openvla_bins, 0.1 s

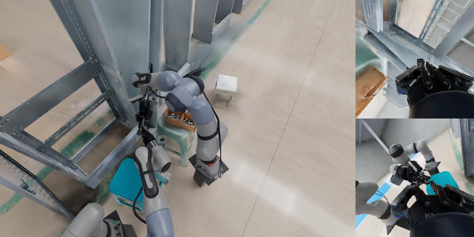R -230 44 1108, -1 92 -39, -84 21 51, 44. L -241 60 1099, -53 -58 62, -53 -35 -78, 14. Camera 1208, 0 -54 -84

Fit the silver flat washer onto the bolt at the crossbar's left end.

128 128 128 128 128 128 127 128 128 128 128 128 128 0
